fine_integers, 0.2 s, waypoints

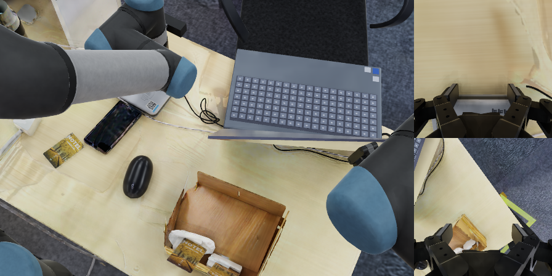R 337 -248 304, 1 1 -100, -66 -75 -2, 85. L 574 287 20, 0 0 -100, -11 -99 0, 70. Camera 12 -120 984, 42 20 -88, 43 -90 0
33709,-24762,30359,-29254,11087,-154,8496,57423,28694,2002,31339,-1683,15,6979

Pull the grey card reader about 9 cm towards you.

33708,-24761,30356,-29254,11086,-153,8495,57791,28708,2371,31342,-1660,26,7000
